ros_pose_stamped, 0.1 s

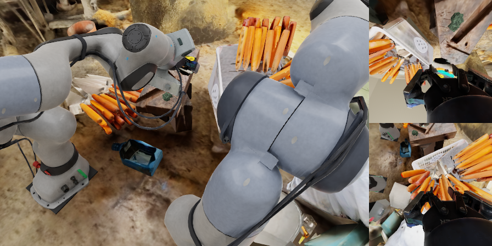R 581 -266 387, -8 43 -90, 98 19 0, 53. L 448 74 332, 67 6 -74, -11 99 -2, 63. Camera -156 -339 958, 50 35 -79, 57 -82 0
right_pose: {position: {x: 0.5807, y: -0.2656, z: 0.3870}, orientation: {x: -0.620, y: -0.751, z: -0.144, w: 0.174}}
right_gripper: {position: 0.0529}
left_pose: {position: {x: 0.4485, y: 0.0742, z: 0.3316}, orientation: {x: -0.055, y: 0.931, z: 0.009, w: 0.360}}
left_gripper: {position: 0.0630}

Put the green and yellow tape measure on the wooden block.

right_gripper: {position: 0.0523}
left_pose: {position: {x: 0.4742, y: 0.1108, z: 0.3076}, orientation: {x: -0.037, y: 0.937, z: 0.025, w: 0.346}}
left_gripper: {position: 0.0232}
